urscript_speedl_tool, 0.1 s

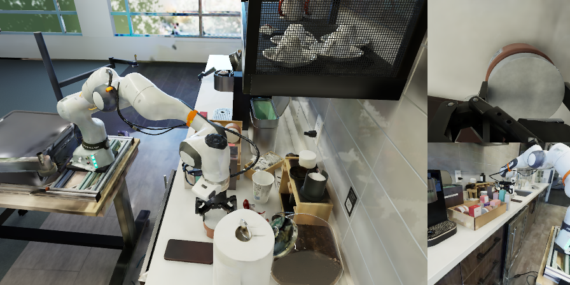R 7 803 701, 0 100 0, 100 0 7, 84. Camera 862, 0 55 83, 100 0 0

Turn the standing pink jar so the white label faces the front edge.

speedl(in_tool([0.000, 0.000, 0.000, 0.00, 0.00, 0.00]), a=5)
rq_move(0)
